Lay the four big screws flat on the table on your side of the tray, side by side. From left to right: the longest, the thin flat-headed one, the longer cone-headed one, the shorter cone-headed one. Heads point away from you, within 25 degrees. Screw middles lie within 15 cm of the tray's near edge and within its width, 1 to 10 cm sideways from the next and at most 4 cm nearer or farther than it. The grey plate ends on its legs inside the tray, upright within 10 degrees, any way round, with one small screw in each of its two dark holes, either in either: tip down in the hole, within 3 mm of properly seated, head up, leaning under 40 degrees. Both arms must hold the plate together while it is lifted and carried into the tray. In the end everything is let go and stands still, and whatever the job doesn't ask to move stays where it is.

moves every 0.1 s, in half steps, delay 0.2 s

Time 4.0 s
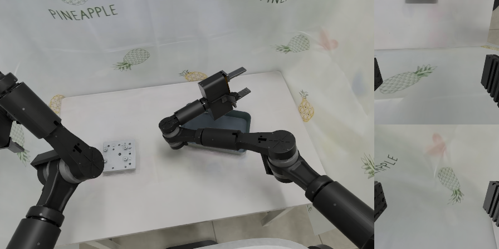C560 R546669388584484552529594483080e563663323 L395652326501600499515499401080e438649305

R484486501508494503500e496494501
R492492501e500496502
R498494502
R498496502
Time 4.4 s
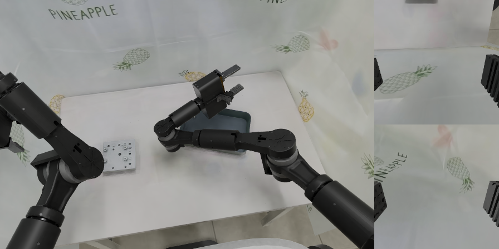C560 R542666388582483555526596490080e563662323 L395652326501600499515499401080e438649305

R498496502
R500496502
R498496502
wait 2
R503506505499498506500e506500503
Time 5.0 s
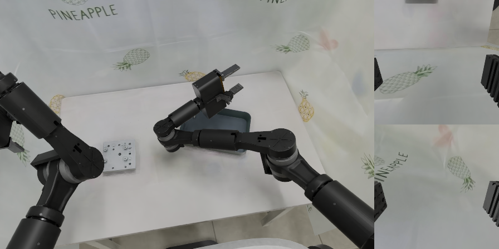C560 R542666388581483556526596490080e563662323 L395652326501600499515499401080e438649305

R508528514495496517500e509504504
R513558521490496535500e513506504
R516586525485498550500e519510505
R512608524482502566500e525514507
R501620514484508578500e529518507
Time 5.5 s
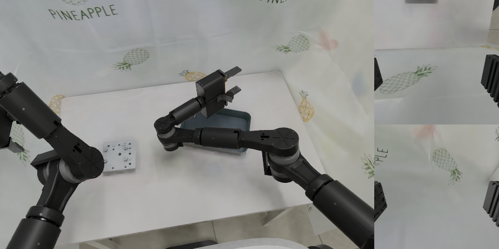C560 R543677392581507558502599485080e566663324 L395652326501600499515499401080e438649305

R487626504483514586500e533522506
R471622493482522592500e538526505
R453608481483532596500e540528503
R437586475481540596500e538528503
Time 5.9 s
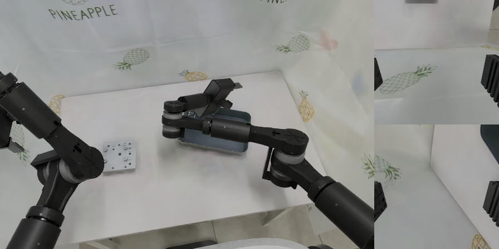C560 R540704393563562547440577478080e573667325 L395652326501600499515499401080e438649305

R434556474480544590500e538528501
R431532478479544582500e535528498
R436510483479542571500e531526497
R449494489482536558500e525522496
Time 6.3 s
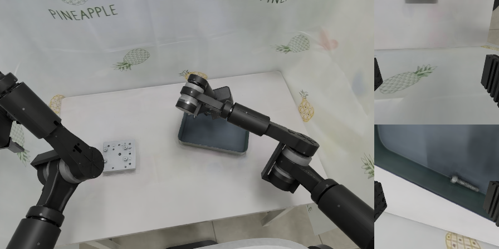C560 R525718388517596522402518498080e580673326 L395652326501600499515499401080e438649305

R464488496487528540500e517516497
R482490499492516523500e511510498
R494496499496504509500e504504499
hold
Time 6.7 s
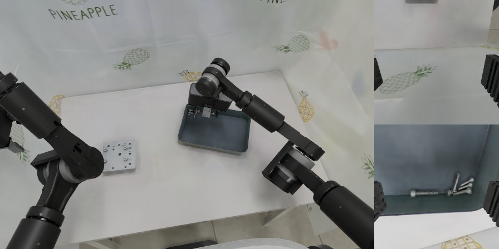C560 R517716386489599511403487519080e584676325 L395652326501600499515499401080e438649305

hold
hold
hold
R491514506498504500460
R481526513496508501460
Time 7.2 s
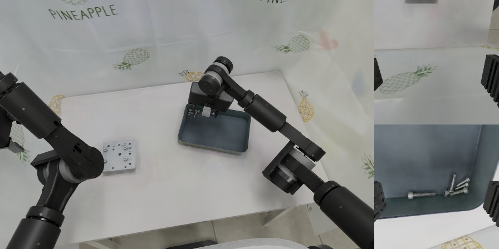C560 R517716386487599511403485519080e584676325 L395652326501600499515499401080e438649305

R474540518493512503460
R468548521491516503465
R475540516492514501478
R479526513494510501492e480474509
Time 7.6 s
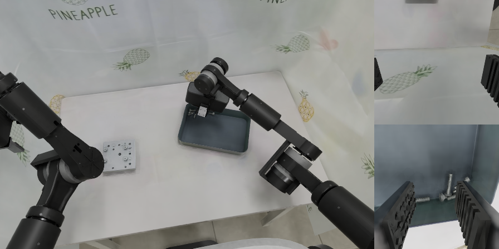C560 R512725390487599508405485529018e580674325 L395652326501600499515499401080e438649305

R484516509496506501500e490478508
R494512509
R495508505
R496504501500502500500
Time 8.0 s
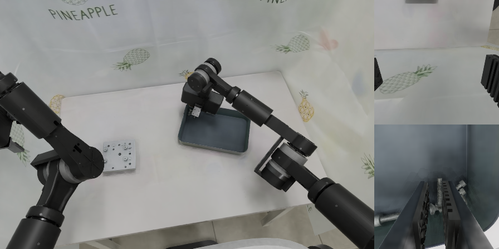C560 R509729393486599505407485534011e576670326 L395652326501600499515499401080e438649305

hold
hold
hold
hold
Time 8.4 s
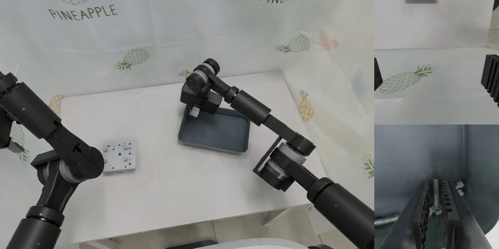C560 R508730393486599505407485535010e575670326 L395652326501600499515499401080e438649305

R500514498500496500500
R501528496500492500500
R501528496
R500522498
R498514500
R498508500
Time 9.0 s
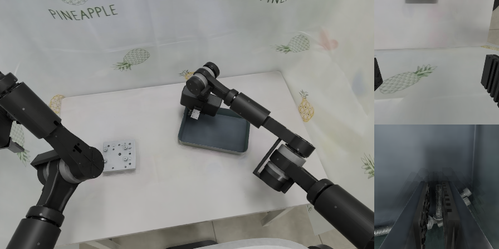C560 R508735393486599505406485532010e575671325 L395652326501600499515499401080e438649305

R498504500500500500495e507492507
R500500500500500500495e507492507
R504500503
hold
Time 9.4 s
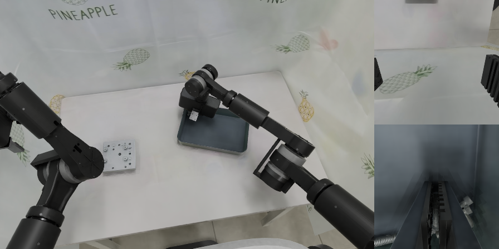C560 R507736392486599505406485531004e575670325 L395652326501600499515499401080e438649305

hold
hold
hold
hold
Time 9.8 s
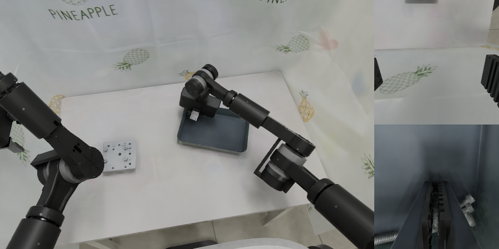C560 R507736392485599505406485531004e576670326 L395652326501600499515499401080e438649305

hold
R500478498
R500456498500498500500
R502440468500492500500
R506432434500488500500
R508456400502486502500
R508480377502484502500
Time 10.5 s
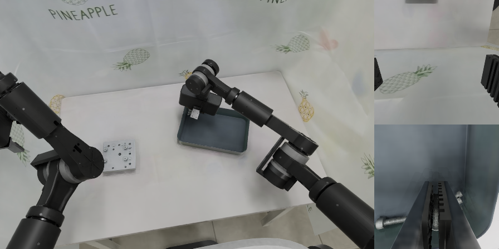C560 R508724385486599504405486527004e580673325 L395652326501600499515499401080e438649305

R512494366500484500500e546562468
R510492366500484502500e540554469
R515496371500482500500
R511494368500484500500
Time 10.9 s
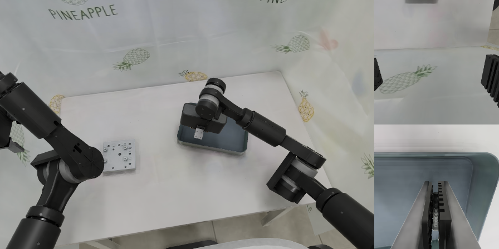C560 R510720358485599503402485516004e588685319 L395652326501600499515499401080e438649305

R509522384500484502500
R507550406500484502500
R505566448498490500500e533528475
R501570484e532514490
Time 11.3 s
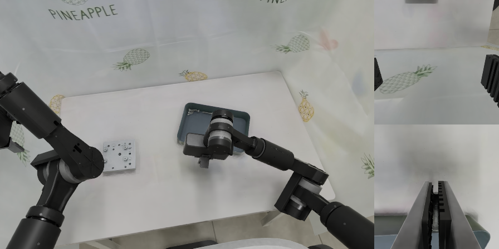C560 R512724334485599501401485505004e593694311 L395652326501600499515499401080e438649305

R508552501
R506532501
R502518500
R502510500
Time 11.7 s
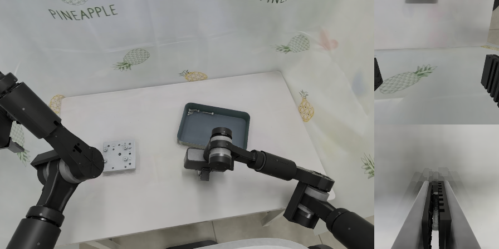C560 R512734332484599500401484503004e598698308 L395652326501600499515499401080e438649305

R500504500500498500508
R500502500500498500508
hold
hold
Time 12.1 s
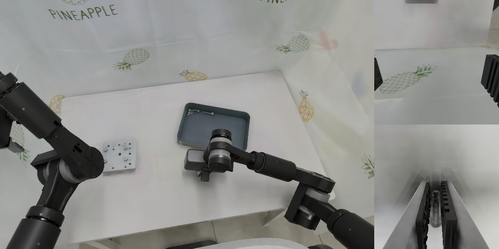C560 R513736332485599500401485502012e598699307 L395652326501600499515499401080e438649305

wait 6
R500478500
R500456500500502500500
R500422512501506504500
R502396521503508505500
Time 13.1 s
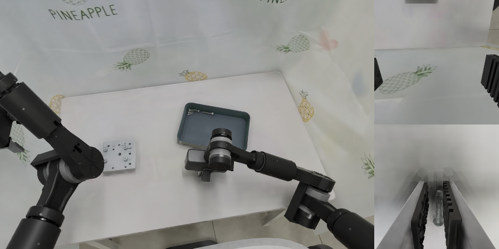C560 R514732332486599500401486503012e597697309 L395652326501600499515499401080e438649305

R512422569503510507488
R521458611503510509488
R534486630501512504500e534460547
R535500632501512504500e533462540
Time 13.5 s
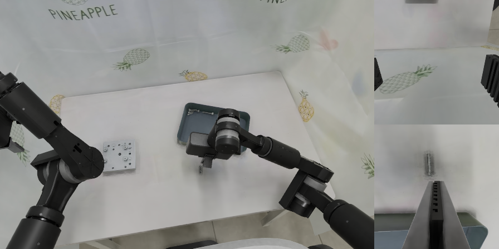C560 R516717344481598502402481509000e597691316 L395652326501600499515499401080e438649305

R537504633501512504500
R538506631501512504500
R535506632501512504500
R536506630499512504500
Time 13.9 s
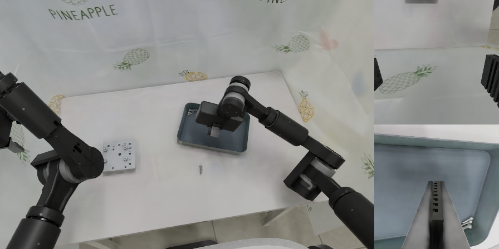C560 R522718372477597504404477516000e602683324 L395652326501600499515499401080e438649305

R533506624501510504500
R530508617501508504500e473456526
R514522580e465472512
R499540542
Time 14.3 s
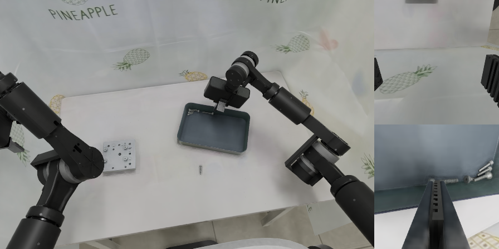C560 R531721399475597506406474522000e601675330 L395652326501600499515499401080e438649305

R493534519
R495524505
R494514501
R496510499
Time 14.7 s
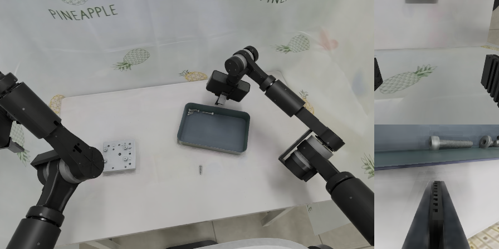C560 R529727405474596506407473523000e597672331 L395652326501600499515499401080e438649305

R498504500
hold
hold
hold
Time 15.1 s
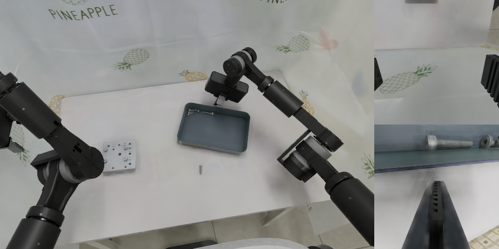C560 R529728405474596506407473523000e596672331 L395652326501600499515499401080e438649305

R489502482500502500500
R480506466
R473514457500502500500
R470518452
R479522470
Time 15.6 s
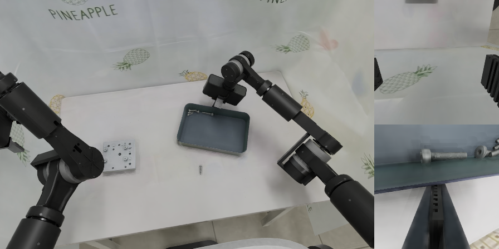C560 R526729400474596507407473525000e596675329 L395652326501600499515499401080e438649305

R489524492
R496516499
R496508497
R500506498
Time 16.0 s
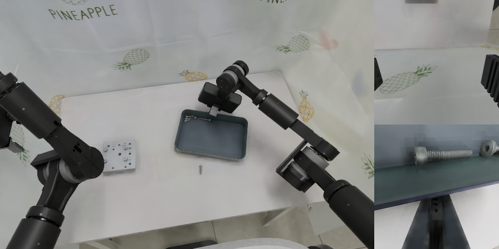C560 R522733396474596507407473525000e596679326 L395652326501600499515499401080e438649305

R502508498
R504508499
R505508497
R502504498
